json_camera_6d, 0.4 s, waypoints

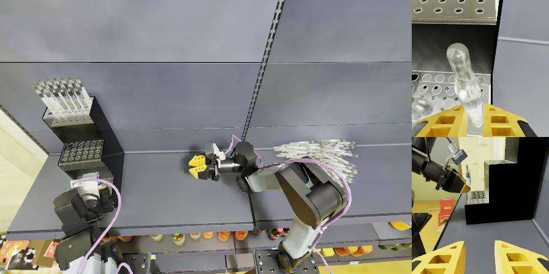R -46 103 706, -100 4 -6, -7 -77 63, 20. L -355 179 693, -19 -34 92, 98 -15 15, 10. Camera 805, 3 -62 -78
{"right": {"position": [-0.046, 0.103, 0.706], "rotation": [0.022, -0.633, -0.774, -0.068, -0.773, 0.630], "gripper": 0.020}, "left": {"position": [-0.355, 0.179, 0.693], "rotation": [-0.089, -0.928, -0.363, 0.977, -0.152, 0.149], "gripper": 0.010}}

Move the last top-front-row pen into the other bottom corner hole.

{"right": {"position": [-0.046, 0.103, 0.706], "rotation": [0.023, -0.633, -0.774, -0.068, -0.773, 0.631], "gripper": 0.020}, "left": {"position": [-0.356, 0.193, 0.711], "rotation": [-0.093, -0.923, -0.373, 0.975, -0.160, 0.153], "gripper": 0.000}}
